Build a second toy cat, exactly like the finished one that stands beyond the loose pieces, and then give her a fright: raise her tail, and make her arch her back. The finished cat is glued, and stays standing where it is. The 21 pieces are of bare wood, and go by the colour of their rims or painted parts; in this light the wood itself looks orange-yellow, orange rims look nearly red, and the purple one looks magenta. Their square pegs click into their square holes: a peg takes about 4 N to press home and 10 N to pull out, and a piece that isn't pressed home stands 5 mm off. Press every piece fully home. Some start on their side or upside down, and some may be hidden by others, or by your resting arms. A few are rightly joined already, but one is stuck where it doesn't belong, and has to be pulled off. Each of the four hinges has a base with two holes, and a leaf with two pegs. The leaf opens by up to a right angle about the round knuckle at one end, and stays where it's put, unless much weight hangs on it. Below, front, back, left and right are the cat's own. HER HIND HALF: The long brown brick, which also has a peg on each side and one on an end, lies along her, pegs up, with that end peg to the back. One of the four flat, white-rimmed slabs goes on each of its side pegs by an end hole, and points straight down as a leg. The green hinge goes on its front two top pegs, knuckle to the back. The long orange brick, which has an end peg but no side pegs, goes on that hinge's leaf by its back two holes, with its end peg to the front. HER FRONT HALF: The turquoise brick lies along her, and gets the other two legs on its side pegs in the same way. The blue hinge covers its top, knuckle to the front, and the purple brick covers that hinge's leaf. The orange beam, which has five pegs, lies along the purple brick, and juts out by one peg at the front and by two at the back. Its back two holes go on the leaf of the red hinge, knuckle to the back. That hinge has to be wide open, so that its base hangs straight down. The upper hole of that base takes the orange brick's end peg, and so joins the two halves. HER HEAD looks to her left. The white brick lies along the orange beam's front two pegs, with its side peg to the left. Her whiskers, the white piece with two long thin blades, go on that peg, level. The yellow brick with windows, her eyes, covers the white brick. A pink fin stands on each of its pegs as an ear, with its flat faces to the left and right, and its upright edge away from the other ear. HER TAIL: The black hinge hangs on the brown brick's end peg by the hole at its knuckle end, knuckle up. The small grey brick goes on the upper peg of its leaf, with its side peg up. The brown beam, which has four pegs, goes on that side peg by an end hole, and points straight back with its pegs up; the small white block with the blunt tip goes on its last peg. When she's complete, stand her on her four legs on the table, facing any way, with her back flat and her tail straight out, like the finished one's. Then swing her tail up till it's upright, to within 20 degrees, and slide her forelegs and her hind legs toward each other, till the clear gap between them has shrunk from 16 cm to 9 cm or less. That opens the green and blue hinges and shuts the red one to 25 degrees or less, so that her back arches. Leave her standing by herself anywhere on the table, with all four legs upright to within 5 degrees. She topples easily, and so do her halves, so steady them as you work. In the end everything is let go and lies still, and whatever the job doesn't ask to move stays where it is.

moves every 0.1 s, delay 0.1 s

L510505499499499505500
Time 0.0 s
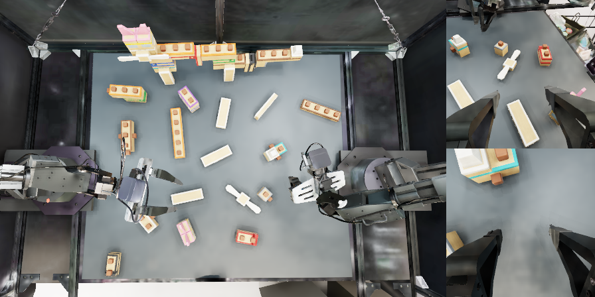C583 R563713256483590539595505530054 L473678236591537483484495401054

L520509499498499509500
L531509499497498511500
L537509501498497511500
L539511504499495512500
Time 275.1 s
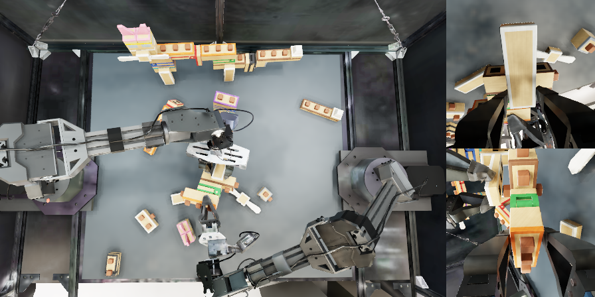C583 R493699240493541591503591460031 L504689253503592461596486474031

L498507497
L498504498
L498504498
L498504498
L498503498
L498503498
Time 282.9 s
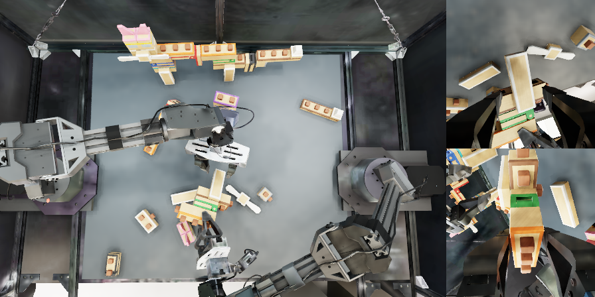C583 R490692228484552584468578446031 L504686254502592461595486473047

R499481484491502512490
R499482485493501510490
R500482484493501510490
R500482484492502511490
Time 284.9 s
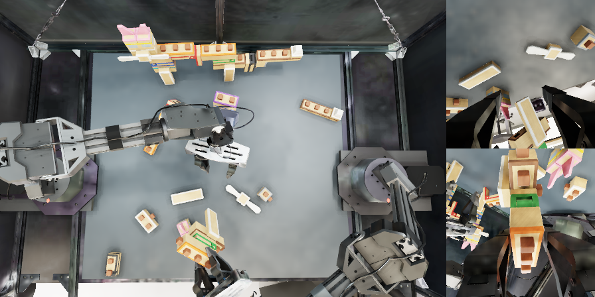C583 R489674207465566566433531433031 L504686254502592461595486473047

R509483487496498504490
R512486487498496501490
R515488488500495499490
R515490490501494499490
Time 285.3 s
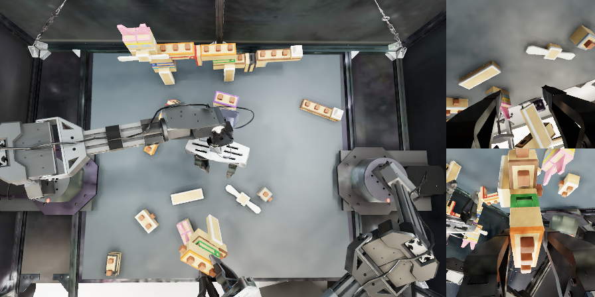C583 R491671204462567564433528431031 L504686254502592461595486473047

R517492492503493497490 L498502498501503500500
R517493493505492495490 L497504496502506500500
R517493494506491495490 L496506495502508500500
R518493495506491494490 L495507492502509501500
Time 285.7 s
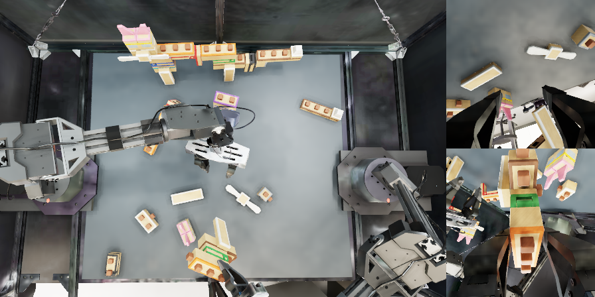C583 R497669201461566564440535428031 L503686254502592462594486469047

R518494496507491494490 L494509491502510502500
R518494497508491493490 L493511491502510502500
R518495498508491493490 L494512491502511502500
R519495499509490493490 L493514491502512502500
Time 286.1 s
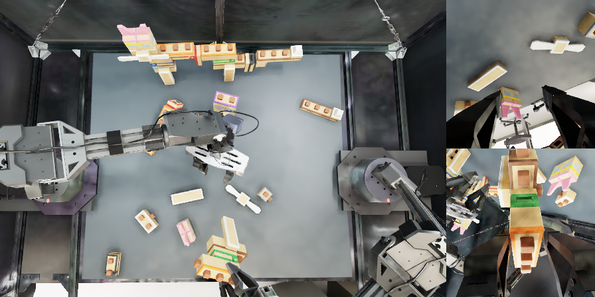C583 R502669200459563566451546426031 L502686251498593464590486459047

R519495499509490493490 L492516491502512503500
R520496499509490492490 L492517491503512503500
R519496500509490492490 L491518491503513504500
R519496500509491493490 L490518491502513504500
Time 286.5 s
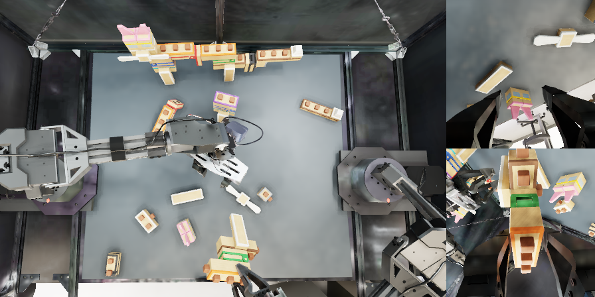C583 R509668200458560568465558427031 L500688248493594468583488446047

R519497501510491493490 L490517490502514504500
R519498501510490492490 L489518491502514504500
R519498501510490492490 L489518491502514504500
R518497502510491493490 L489518491502514505500
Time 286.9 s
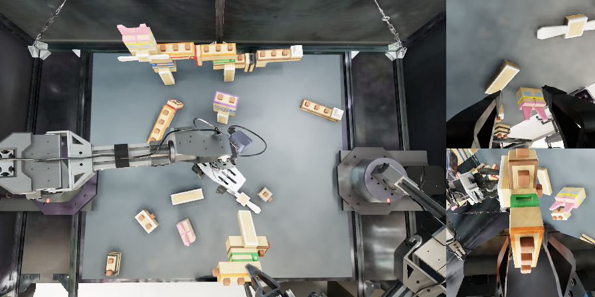C583 R515668201455556570479569431031 L498691245488595472573490433047

R519498504511491492490 L488519491503515505500
R518498503510491492490 L489517491503514505500
R518498504511491492490 L489517492502514505500
R517499504511491493490 L489517493502514505500
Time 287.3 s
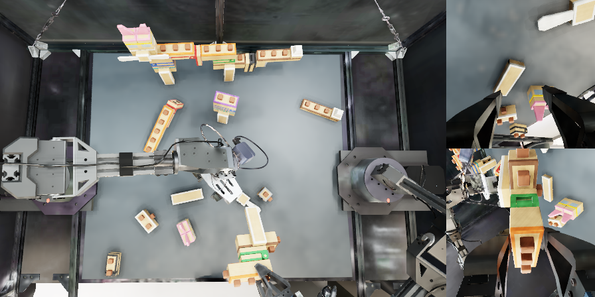C583 R520667202453552571491577437031 L496693242482596477563493422047

R516499504510492493490 L490516494502514504500
R516499504509493493490 L490515494502513504500
R514499504509493494490 L490515493502512505500
R514500504509493494490 L489515494502511505500
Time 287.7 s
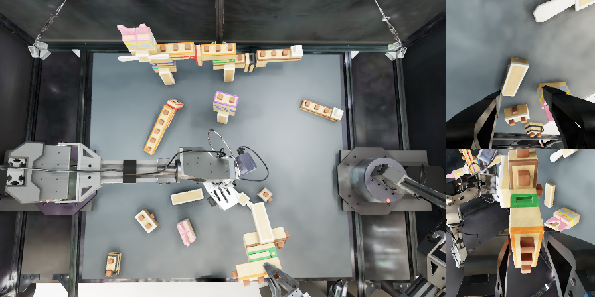C583 R526666204451548573504585447031 L493696239476596483548496412047

R511500503507494496490 L491514495501509504500
R510500503507495496490 L491514496501508504500
R509500504507496496490 L491514497501508505500
R509501504507496495490 L491514496501508505500
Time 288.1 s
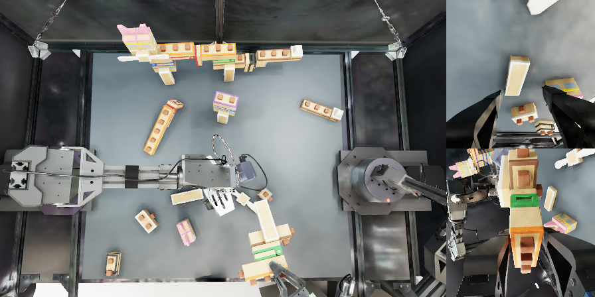C583 R529666205448544573511588454031 L491698238473595486538497408047

R509501504506496495490 L491514496501507504500
R507500503505496497490 L493512497501506503500
R507500503505497497490 L492513498501505504500
R507501502505497497490 L493512498501505504500
